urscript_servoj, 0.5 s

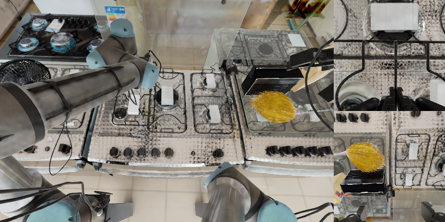R joints 45 -128 110 -96 -71 -40, 371 -363 439, 50 -3 -87, 2 100 -3, 87. L joints 61 -73 105 -122 -90 -119, 550 147 107, -1 0 -100, -100 1 1, 6. Camera 55 10 763, 48 -2 -88, 0 -100 2
servoj([0.7877, -2.2294, 1.9182, -1.6671, -1.2325, -0.7042]) # right
rq_move(1) # right
servoj([1.0640, -1.2764, 1.8306, -2.1225, -1.5752, -2.0716]) # left
rq_move(237) # left

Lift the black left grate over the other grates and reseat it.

servoj([1.1897, -1.2198, 1.9507, -2.2988, -1.5749, -1.9466]) # left
rq_move(255) # left
